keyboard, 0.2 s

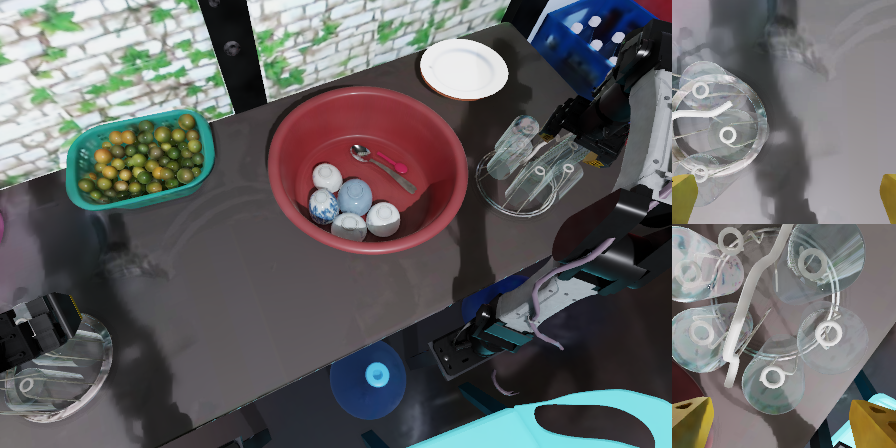R 441 574 416, 9 98 18, 81 4 -59, 70. L -412 500 73, -18 88 44, 91 -2 41, 94. Camera 808, 0 91 41, 100 0 0

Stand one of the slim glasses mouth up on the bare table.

R> d18 f14 w2 k2 e5 j1 x1
